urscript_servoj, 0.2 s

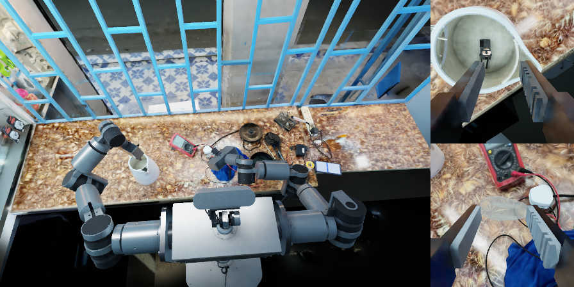R joints 149 -101 8 82 28 -64 -125, 429 36 183, 46 53 -71, 66 -74 -13, 33. L joints -144 -57 140 -98 -68 106 -17, 424 413 235, -2 -13 -99, -57 -81 12, 27. Camera -110 17 1332, 47 -1 -88, -6 -100 -2
servoj([2.6077, -1.7549, 0.1382, 1.4331, 0.4923, -1.1136, -2.1816]) # right
rq_move(146) # right
servoj([-2.5189, -1.0029, 2.4433, -1.7186, -1.1800, 1.8430, -0.2928]) # left
rq_move(168) # left

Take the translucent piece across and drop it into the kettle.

servoj([2.6306, -1.7647, 0.1280, 1.4242, 0.4550, -1.0428, -2.3442]) # right
rq_move(183) # right
rq_move(171) # left
